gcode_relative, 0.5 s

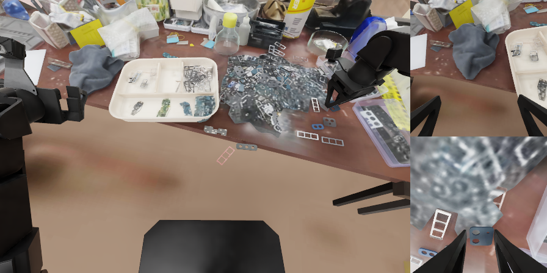R 555 -330 15, -1 6 -100, 35 -93 -6, 35. L 499 349 109, 83 10 -55, 1 -99 -16, 99. Base. Camera 219 26 408, 50 0 -87, 0 -100 0

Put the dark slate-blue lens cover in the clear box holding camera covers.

T1 G91 G1 X-1.7 Y-0.9 Z-1.4 A0.0 B0.0 C0.0 S25.1
